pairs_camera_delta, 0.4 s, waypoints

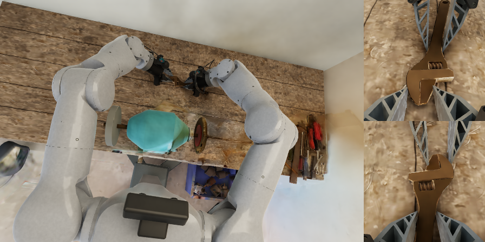R 16 -175 904, -68 2 73, 20 -96 21, 19. L -55 -204 900, 59 22 78, -7 97 -23, 26. Camera 848, 16 -20 -97

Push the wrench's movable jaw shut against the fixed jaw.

R: position x=-6 y=+7 z=-3 rotation rx=-0.9 ry=-0.8 rz=-1.2 grip=-19 | L: position x=-4 y=+5 z=-4 rotation rx=+1.0 ry=-0.5 rz=-0.8 grip=+56
